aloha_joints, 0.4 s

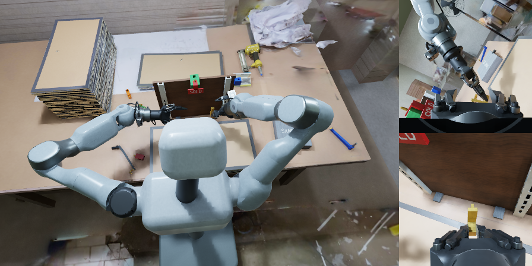R joints 96 64 -147 119 150 -15 -8, 477 -158 158, 39 37 -84, 37 -90 -22, 16. L joints 137 30 -95 -108 -22 -36 14, 428 -11 262, 4 -98 -20, -47 16 -87, 65. Camera -193 -37 1215, 47 -3 -88, -9 -100 -1
[2.393, 0.520, -1.655, -1.887, -0.380, -0.635, 0.238, 0.72, 1.669, 1.112, -2.563, 2.069, 2.619, -0.255, -0.144, 0.18]

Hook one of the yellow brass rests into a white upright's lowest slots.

[2.430, 0.512, -1.702, -1.887, -0.379, -0.626, 0.261, 0.73, 1.629, 1.074, -2.526, 2.089, 2.664, -0.205, 0.011, 0.00]
